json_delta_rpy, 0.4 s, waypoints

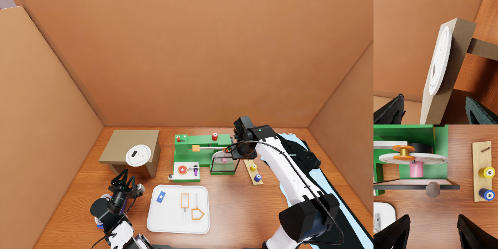R 359 -162 242, 27 1 -96, 4 -100 0, 49. L 270 356 211, 99 -10 -3, -5 -24 -97, 62. Camera -41 52 863, 70 5 -71, 3 -100 -3

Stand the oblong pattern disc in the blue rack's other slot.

{"right": {"position": {"x": -0.1, "y": -0.2, "z": -0.2}, "rotation": {"roll": 0.1, "pitch": 0.3, "yaw": 0.1}, "grip": 0.55}, "left": {"position": {"x": 5.8, "y": 24.4, "z": 3.4}, "rotation": {"roll": 15.7, "pitch": -3.5, "yaw": -9.6}}}
